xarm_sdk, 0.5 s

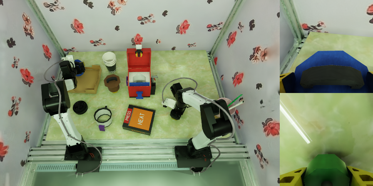R 228 -241 26, -2 -1 -100, 87 -50 -2, 44. L 563 428 111, 90 17 -39, 19 -98 0, 88. Camera -158 -15 985, 49 0 -87, -1 -100 -1
right.set_servo_cartesian([228.2, -240.9, 25.7, -179.0, 1.0, 60.0])
right.set_gripper_position(398)
left.set_servo_cartesian([562.7, 428.1, 110.8, 179.8, -66.9, 11.1])
left.set_gripper_position(805)

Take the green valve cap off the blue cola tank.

right.set_gripper_position(0)
left.set_servo_cartesian([565.0, 427.7, 117.1, 179.0, -68.0, 11.4])
left.set_gripper_position(807)
